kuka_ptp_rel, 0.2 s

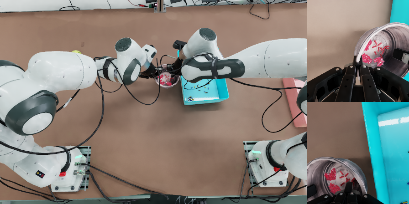R joints 34 22 11 -119 18 151 36, 427 -49 114, -1 30 -95, -12 -95 -30, 2. L joints -33 21 -13 -124 -24 158 -28, 418 47 113, 2 -35 -94, 6 -93 35, 6. Camera -20 55 1069, 30 1 -96, -3 -100 -2

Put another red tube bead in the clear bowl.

R: PTP_REL {A1 -0.02, A2 -0.14, A3 0.01, A4 -0.19, A5 0.09, A6 0.10, A7 -0.08}
R: GRIP(0.2)
L: GRIP(0.2)
